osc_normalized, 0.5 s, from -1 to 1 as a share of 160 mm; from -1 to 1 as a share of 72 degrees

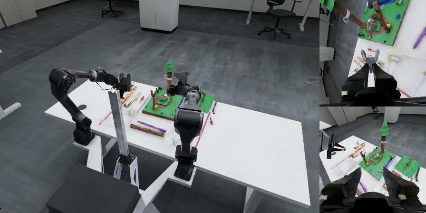R 309 -129 277, 60 59 -54, 65 -75 -9, 58. L 332 193 182, 67 -15 -73, -73 -32 -61, 10. Camera -614 -423 926, 72 31 -62, 38 -92 -1

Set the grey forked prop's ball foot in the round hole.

[0.003, -0.010, 0.006, -0.014, -0.020, 0.007, -0.17, -0.060, -0.315, -0.178, -0.181, 0.309, -0.214, 1.00]
